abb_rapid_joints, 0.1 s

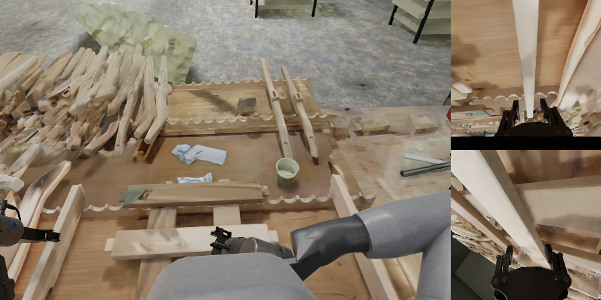R joints 103 31 -98 -128 -71 -50 44, 369 40 121, 55 39 -74, -84 31 -45, 60. L joints -36 105 31 -110 54 -60 -26, 405 448 133, 48 0 -88, -1 100 0, 41. Camera -45 20 790, 76 -3 -65, -4 -100 0
T_ROB_R: MoveAbsJ [103.1,31.3,-97.8,-127.7,-70.7,-50.3,44.0], vmax, fine, tool0;
T_ROB_R: g_MoveTo 59.9;
T_ROB_L: MoveAbsJ [-36.0,104.8,31.4,-109.8,54.2,-59.6,-26.4], vmax, fine, tool0;
T_ROB_L: g_MoveTo 40.6;

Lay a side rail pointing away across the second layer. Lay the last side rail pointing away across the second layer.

T_ROB_R: MoveAbsJ [104.0,46.3,-95.5,-128.6,-65.1,-51.8,35.9], vmax, fine, tool0;
T_ROB_R: g_MoveTo 52.8;
T_ROB_L: g_MoveTo 40.0;
